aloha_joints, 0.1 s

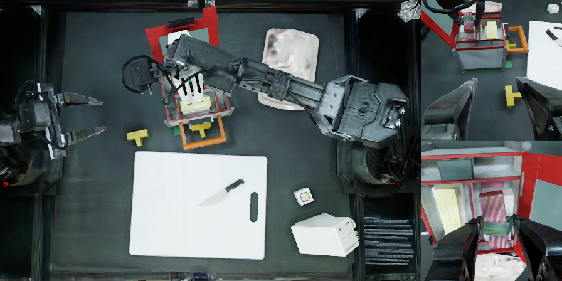R joints -21 36 -33 -3 84 -32, 199 26 121, 8 4 -100, 97 21 8, 35. L joints 42 -54 72 111 -29 -98, 95 223 176, 19 -88 -43, -98 -20 -1, 47. Camera -4 -6 856, 7 -2 -100, 0 -100 2
[0.734, -0.938, 1.251, 1.934, -0.502, -1.716, 0.76, -0.367, 0.624, -0.584, -0.056, 1.458, -0.550, 0.57]

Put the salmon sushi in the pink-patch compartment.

[0.734, -0.938, 1.251, 1.934, -0.502, -1.716, 0.78, -0.371, 0.638, -0.565, -0.055, 1.449, -0.548, 0.40]
